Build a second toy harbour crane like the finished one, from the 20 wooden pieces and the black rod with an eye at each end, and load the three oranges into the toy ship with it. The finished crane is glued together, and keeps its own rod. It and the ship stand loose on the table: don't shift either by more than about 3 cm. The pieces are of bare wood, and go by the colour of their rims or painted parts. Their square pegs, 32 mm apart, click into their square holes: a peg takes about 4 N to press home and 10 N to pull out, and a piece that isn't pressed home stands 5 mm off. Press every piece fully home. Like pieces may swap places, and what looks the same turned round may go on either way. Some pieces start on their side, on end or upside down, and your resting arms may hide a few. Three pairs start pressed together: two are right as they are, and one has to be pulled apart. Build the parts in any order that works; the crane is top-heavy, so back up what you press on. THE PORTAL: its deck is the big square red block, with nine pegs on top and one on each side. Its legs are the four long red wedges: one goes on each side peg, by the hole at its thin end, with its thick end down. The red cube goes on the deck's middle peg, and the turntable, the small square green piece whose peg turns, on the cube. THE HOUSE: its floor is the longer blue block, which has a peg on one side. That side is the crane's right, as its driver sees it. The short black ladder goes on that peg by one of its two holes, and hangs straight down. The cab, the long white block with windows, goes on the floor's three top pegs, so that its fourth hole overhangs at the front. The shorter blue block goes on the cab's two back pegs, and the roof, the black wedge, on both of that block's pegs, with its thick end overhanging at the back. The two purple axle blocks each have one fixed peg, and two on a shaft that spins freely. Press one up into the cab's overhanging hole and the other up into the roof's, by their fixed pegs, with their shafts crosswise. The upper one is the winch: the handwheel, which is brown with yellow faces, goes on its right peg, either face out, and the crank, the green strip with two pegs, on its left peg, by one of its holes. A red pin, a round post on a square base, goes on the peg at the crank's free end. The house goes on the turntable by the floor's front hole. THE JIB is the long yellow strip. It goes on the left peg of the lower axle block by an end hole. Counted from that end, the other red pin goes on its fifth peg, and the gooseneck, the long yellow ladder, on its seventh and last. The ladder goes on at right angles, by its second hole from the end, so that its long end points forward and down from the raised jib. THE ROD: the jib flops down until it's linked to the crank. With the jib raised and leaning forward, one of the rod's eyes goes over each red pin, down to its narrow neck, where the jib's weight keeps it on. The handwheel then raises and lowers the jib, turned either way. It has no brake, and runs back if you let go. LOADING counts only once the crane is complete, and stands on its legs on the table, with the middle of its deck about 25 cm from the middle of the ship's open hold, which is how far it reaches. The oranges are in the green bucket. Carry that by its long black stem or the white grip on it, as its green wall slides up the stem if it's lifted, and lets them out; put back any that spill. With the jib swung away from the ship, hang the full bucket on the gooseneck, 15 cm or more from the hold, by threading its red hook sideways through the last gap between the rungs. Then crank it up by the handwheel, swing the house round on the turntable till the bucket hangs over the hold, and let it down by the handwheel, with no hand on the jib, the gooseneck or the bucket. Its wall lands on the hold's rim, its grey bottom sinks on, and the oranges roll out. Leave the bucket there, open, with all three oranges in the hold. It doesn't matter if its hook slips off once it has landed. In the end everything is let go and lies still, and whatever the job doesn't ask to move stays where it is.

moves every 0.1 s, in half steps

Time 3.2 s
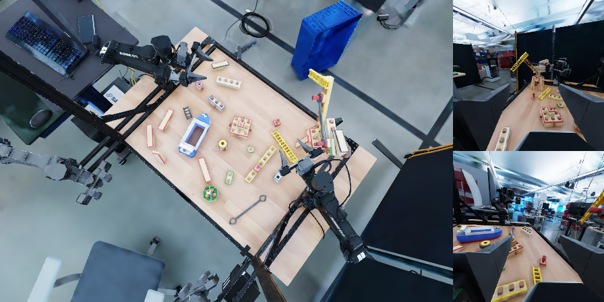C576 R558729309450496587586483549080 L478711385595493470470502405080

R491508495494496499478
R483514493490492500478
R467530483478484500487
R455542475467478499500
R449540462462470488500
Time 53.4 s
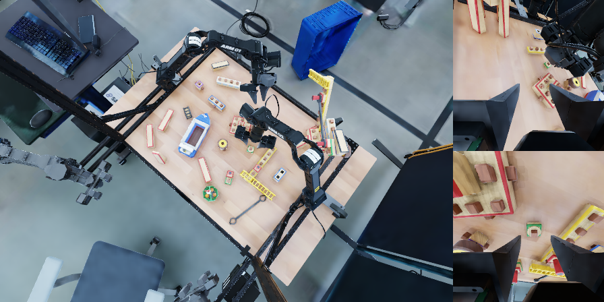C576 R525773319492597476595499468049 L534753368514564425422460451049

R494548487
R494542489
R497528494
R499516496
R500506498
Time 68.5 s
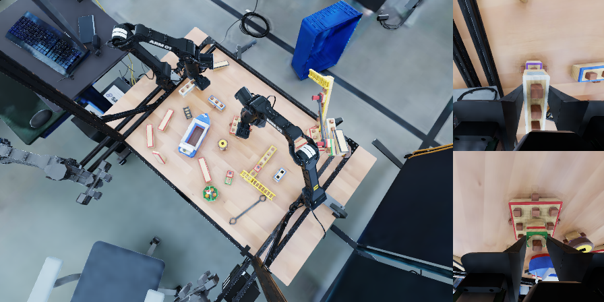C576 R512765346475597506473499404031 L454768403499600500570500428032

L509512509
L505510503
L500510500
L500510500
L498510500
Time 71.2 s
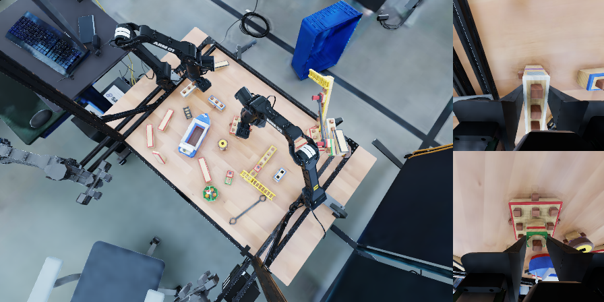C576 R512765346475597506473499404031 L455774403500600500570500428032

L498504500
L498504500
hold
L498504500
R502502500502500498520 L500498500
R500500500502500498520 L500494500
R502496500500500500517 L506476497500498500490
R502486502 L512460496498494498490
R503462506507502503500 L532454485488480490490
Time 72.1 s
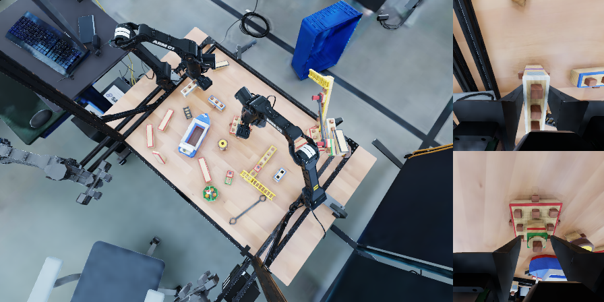C576 R512765346475597506473499404049 L457769403500600498572499430032

R502440512513504504500 L553454475479466483490
R491420534531514513500 L579454461468452477490
R484412551544524521500 L592456455459444474490
R479408560554532532500 L600452453451442475490
R483410559557536537500 L600446455448444476490
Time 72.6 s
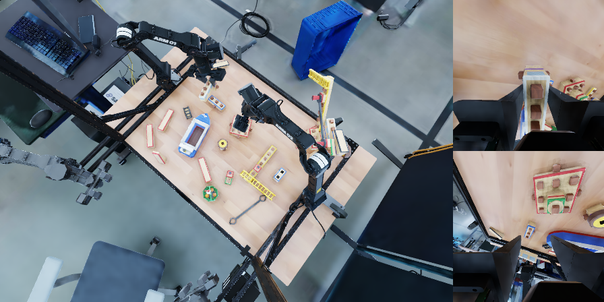C576 R509745357464584541455523414049 L477758393526593473591467473032

R491408546556536544500 L597442458442448481490
R500400536554536548500 L595442458437452486490
R511402518549532551500 L591440461434458490490
R519402505545530552500 L585440464430462491490
R520426497531522542500 L574442468431472497490
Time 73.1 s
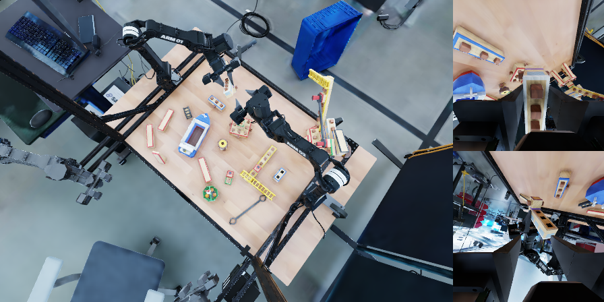C576 R510722363456540581423529444049 L501744383551565444586460532032

R519450493521514529500 L562444470431480499490
R510476496510506513500 L541458479448488502490
R504492499 L524470486464494502490
L511486494484500501490
L504496497
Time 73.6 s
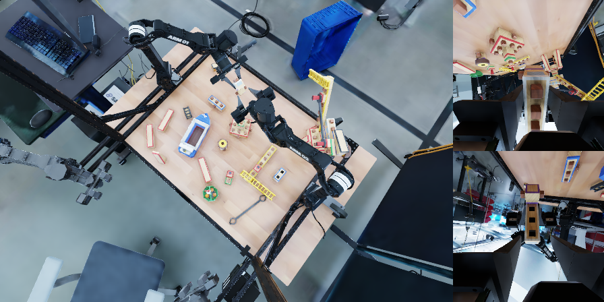C576 R512718363457530585418525449049 L509736379556544430583475550032

hold
hold
hold
hold
R497502509
R493504519500502502500
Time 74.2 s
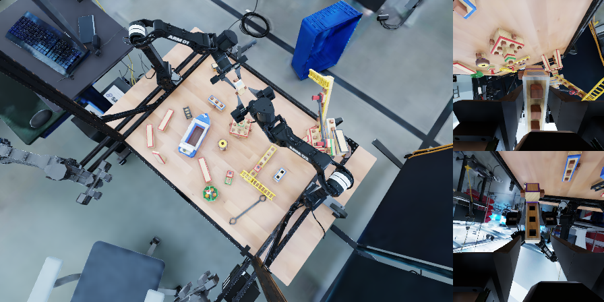C576 R512718364457530585418525449049 L509736379556544430583475550032

R487508534
R481512546
R481512544500500502500
R482512537
R488508524
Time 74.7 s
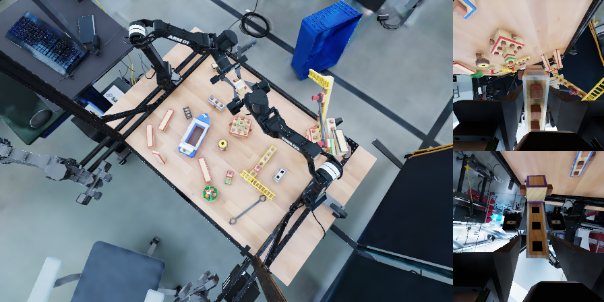C576 R508721373458530586417525450049 L509736379556544429583475550032

R492504515
R497504507
hold
hold
hold
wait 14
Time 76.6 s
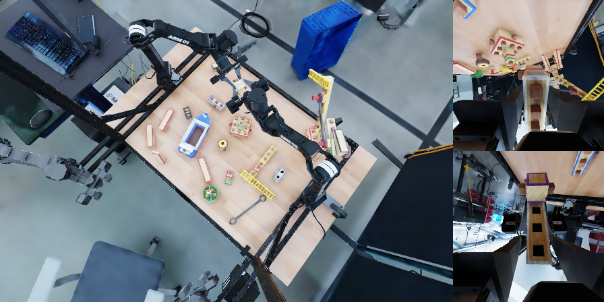C576 R507721375457530586417525450049 L509736379556544429583475550032

R500500500502500500460
R500502500500500500460
R502500500500500500464
R500498500500500500470
R500500500500500500470
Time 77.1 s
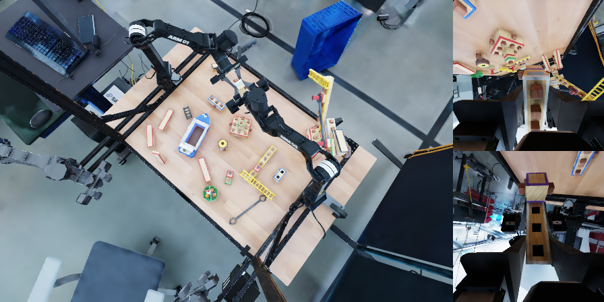C576 R507721375457529585417525450031 L509736379556544430583475550032

R500500500500500500470
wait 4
L500500500500500500519
L500500502500498500519
L500500500500500500517
hold
hold
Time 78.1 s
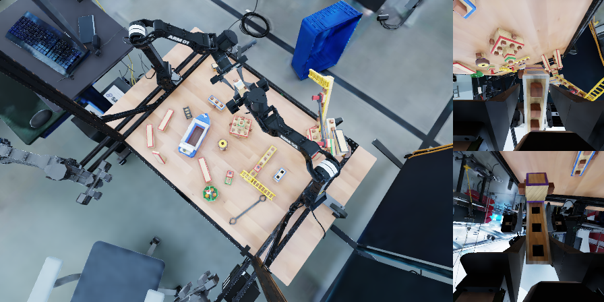C576 R507721375457530585417525450031 L509736379556544429583475550049

hold
hold
L498498502
L495496505
L487490518
L478484530
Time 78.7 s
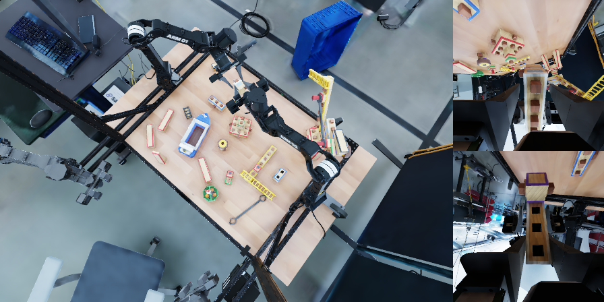C576 R507721375457530585417525450031 L507735382556544430583475550049

R500502498 L470478537
L466474540
R489510480495496493490 L475478532
R475518459490492487490 L481486523
R459532424484486476490 L491494509
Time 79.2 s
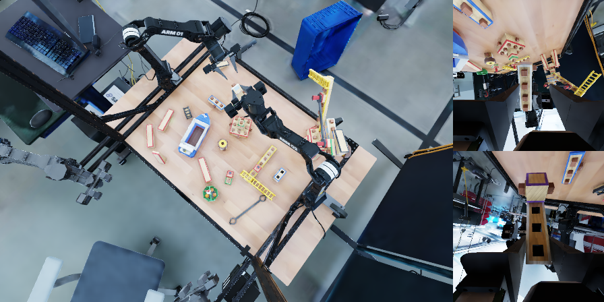C576 R504724369456536582421527445031 L501730389556544429583475550049

R453540398480482467490 L496496503
R460544379479480459490
R471546373479478457490
R487540368482476454490
R497536367484474454490
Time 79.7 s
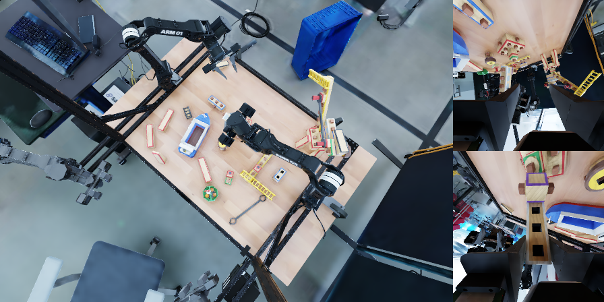C576 R496734338460565565446540426031 L501730389556543429583475550049

R513532366486472452490
R525530366488472449490
R542522370491470447490
R553518374493468446490
R570516379497466442490
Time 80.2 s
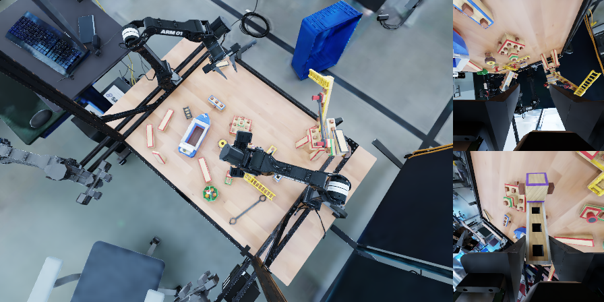C576 R505739305479584550488548413031 L501730389556543429583474550049

R579514386499464441490
R593514396500460437490
R600514405500458435490
R609528420501458431490
R610538431501460431490
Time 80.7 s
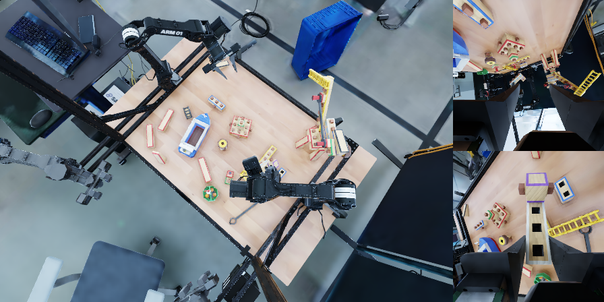C576 R529744281511588547543538418031 L501730389556543429583474550049

R611556448499466433490
R611568458499470433490
R609570472498476438490
R606568479497482444490
R581548489498488460490
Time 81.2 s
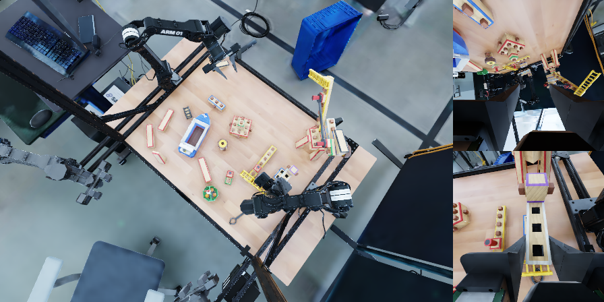C576 R555759272543575551572506431031 L501730389556543429583474550049

R556530495499492472490
R526512498500496486490
R510504498
hold
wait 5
R499502508
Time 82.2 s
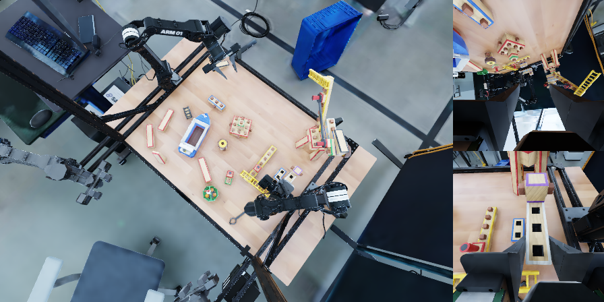C576 R560762272548571552574499433031 L501730389556543429583474550049

R498502514
R499504529
R498506539
R497508547
R496510549502498502490
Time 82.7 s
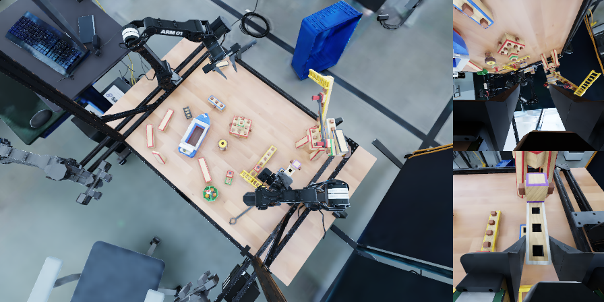C576 R559764280548571552574499433031 L501730389556543429583474550049

R498510539
R499508531
R499506516
R501506508
R500506502
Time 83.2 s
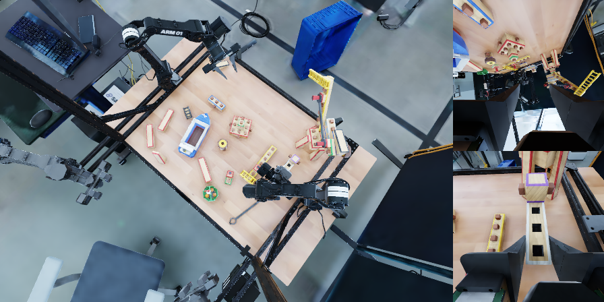C576 R559765285547571553574500433031 L501730389556543429583474550049

R500508500
R500510500
R500508500
R500506500
R500506500
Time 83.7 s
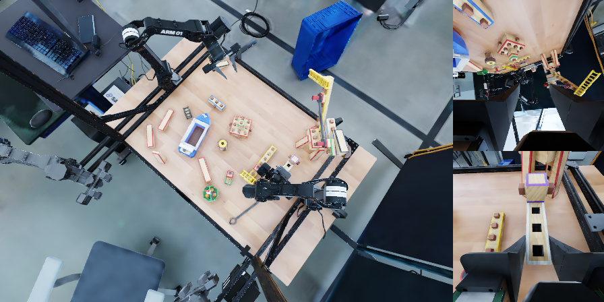C576 R559767285547571553574500433031 L501730389556543429583474550049

R500504500
hold
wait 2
R500502500
R500504500
R500506500
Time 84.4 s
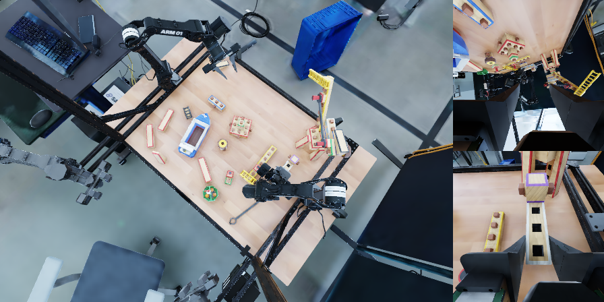C576 R559768285547571553575500433031 L501730389556543429583474550049

R500510500
R500512498
R502512498
R500510498
R498508498
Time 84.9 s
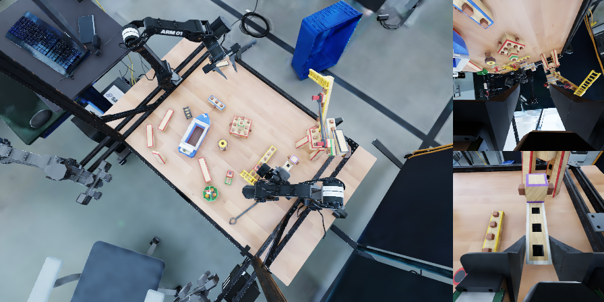C576 R559769286547570554575500434031 L501730389556543429583474550049

R500506500
R500504500
R502504498
R500504498
R500504500
R500504500
R500504500
R500504498
R500504498
R500500500 L511504490508500497508
R502494500 L521506478515502492508
R498474502 L539506451525504480505
R495456505501502504490 L552502433534506470500
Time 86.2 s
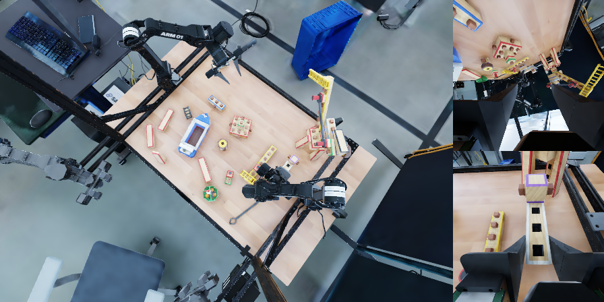C576 R558767286547571553574501433031 L506731382558547434581461543057

R472438517505510517490 L552490421531502465500
R454428526509518531490 L548482419524500464500
R432436543516528548490 L532480436514500471500
R422448557522536559490 L520482458507498481500
R417464574527540565490 L507492483503498491500
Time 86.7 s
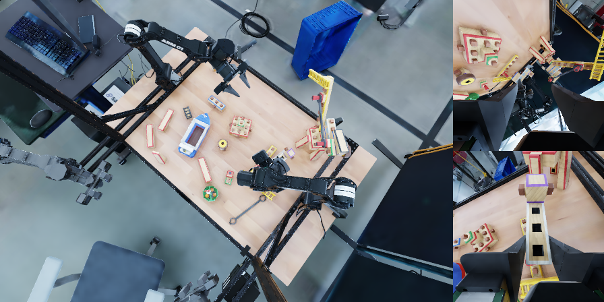C576 R544752296532578554553533421031 L514727367569542441569436535057

R418474584527542565490 L503498493
R424478593529542564490
R429476599529544564490
R440468607531544564490
R447462612531544564490
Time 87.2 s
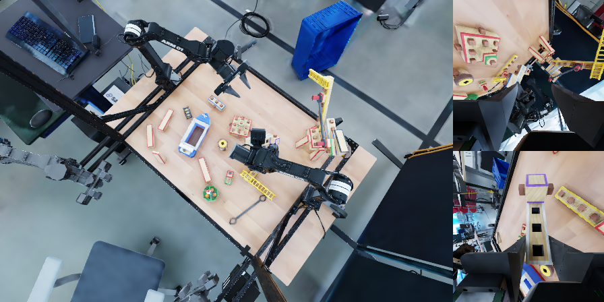C576 R527746320512575565494566425031 L515727367569542441569436535057

R460454618535542563490
R471448618534542561490
R486442616534540559490
R496438610533538555490
R501452583525528541490
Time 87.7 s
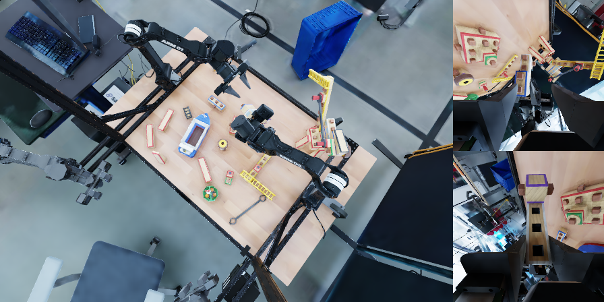C576 R523734348505557582439567457031 L515727367569542441569436535057

R505464556519518527490
R502482524508508513490
R499494508503502506490
hold
hold
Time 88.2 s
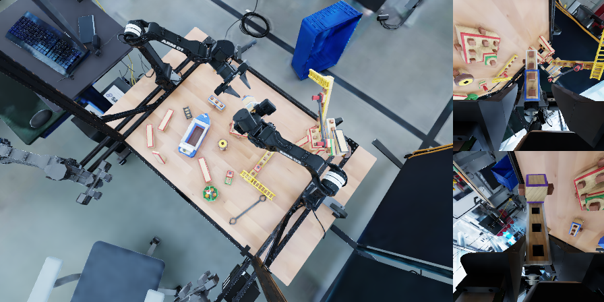C576 R523731353505552585431563465031 L515727367569542441569436535057

hold
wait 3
L505506493502500500493
L512510488502498500493
L522518476502498502495
L532520471
